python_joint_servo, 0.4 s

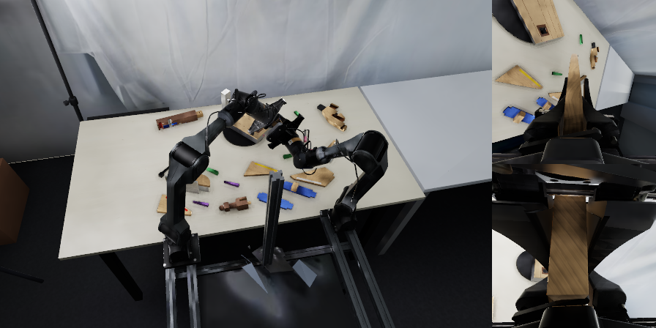R joints 47 83 -27 46 -55 -68, 334 -123 250, 98 18 -5, 16 -70 69, 30. L joints -48 106 -103 -13 54 -62, 305 -105 272, 29 -57 -77, 19 -75 63, 18. Camera -560 166 1146, 62 -12 -78, -18 -98 0
right.servo_j([0.817, 1.449, -0.476, 0.796, -0.957, -1.192])
right.gripper.move(0.030)
left.servo_j([-0.842, 1.852, -1.795, -0.230, 0.940, -1.082])
left.gripper.move(0.018)

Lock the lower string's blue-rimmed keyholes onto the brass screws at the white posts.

right.servo_j([0.858, 1.407, -0.407, 0.959, -0.907, -1.183])
left.servo_j([-0.842, 1.834, -1.801, -0.228, 0.934, -1.082])
left.gripper.move(0.003)
